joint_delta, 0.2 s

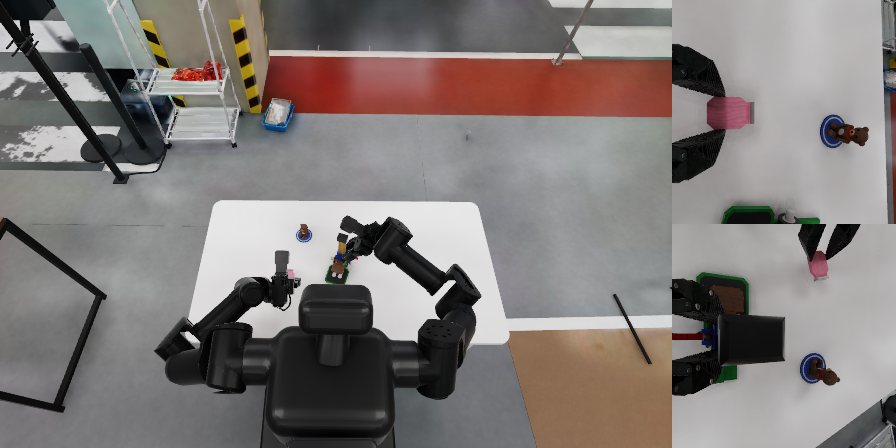R joints -49 -30 56 -98 -11 61 48, 506 -40 99, 17 48 -86, 96 -29 3, 28. L joints -10 44 -34 -120 90 42 66, 411 178 47, 54 -1 -84, -2 -100 -1, 39. Camera -189 -4 1384, 54 0 -84, 1 -100 1

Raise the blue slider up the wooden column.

R500500500500500500500472 L457468479516511532514461
